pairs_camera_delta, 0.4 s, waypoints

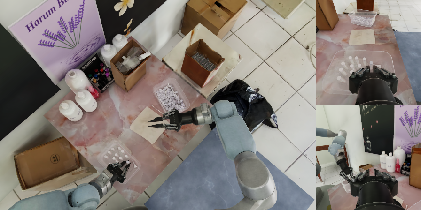R -28 77 1080, -98 17 15, -10 -92 37, 18. L -131 259 1190, 42 -25 87, 76 63 -19, 12. Camera 1233, 0 -29 -96

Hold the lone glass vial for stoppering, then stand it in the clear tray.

R: position x=-1 y=+0 z=+0 rotation rx=-0.1 ry=-0.4 rz=+0.2 grip=+1 | L: position x=+1 y=+3 z=+5 rotation rx=+0.3 ry=+0.7 rz=+0.4 grip=-12
